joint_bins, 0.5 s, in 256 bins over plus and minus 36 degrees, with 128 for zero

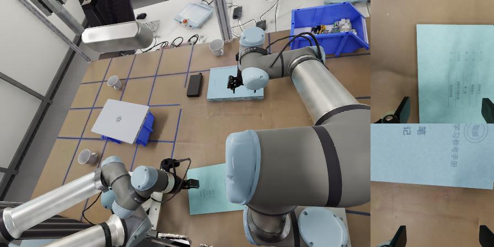R joints 97 -78 105 -118 -81 3, 521 -138 148, -2 16 -99, 6 -99 -16, 88. L joints -133 -58 -153 -50 85 -57, 76 88 87, 4 -16 -99, 24 -96 16, 87. Camera 4 -215 927, 39 37 -84, 15 -93 -34

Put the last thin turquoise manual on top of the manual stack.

147 65 190 129 128 135 255 128 128 128 128 128 128 254
